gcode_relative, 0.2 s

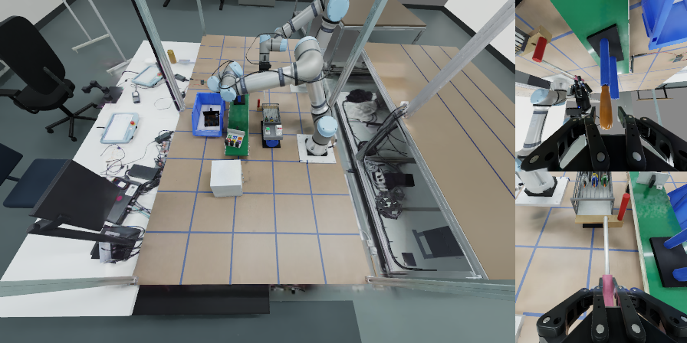R 377 -137 130, -2 46 -89, 100 5 0, 21. L 574 9 288, -31 -85 -42, 94 -34 0, 48. Camera 461 1142 1032, -4 -49 -87, -100 0 5

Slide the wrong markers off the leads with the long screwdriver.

T1 G91 G1 X0.0 Y0.0 Z0.0 A0.0 B0.0 C0.0 S0.3
T2 G91 G1 X-0.9 Y-2.2 Z-1.4 A0.0 B0.0 C0.0 S48.8
